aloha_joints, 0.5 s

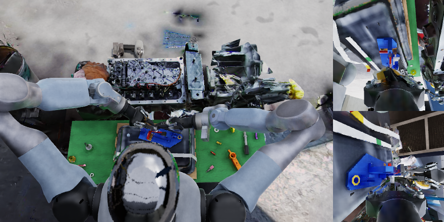R joints -136 -48 59 104 -26 23 36, 352 13 624, -4 93 -36, 9 36 93, 13. L joints 111 54 -53 -111 105 17 -38, 326 24 674, -22 -71 -67, 96 -28 -1, 13. Camera -28 -38 1726, 38 1 -92, 6 -100 1
[1.937, 0.941, -0.928, -1.940, 1.834, 0.299, -0.668, 0.12, -2.372, -0.833, 1.024, 1.816, -0.461, 0.400, 0.637, 0.13]

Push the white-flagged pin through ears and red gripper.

[1.848, 0.872, -0.867, -2.011, 1.866, 0.295, -0.685, 0.12, -2.466, -0.834, 1.057, 1.735, -0.545, 0.399, 0.782, 0.06]
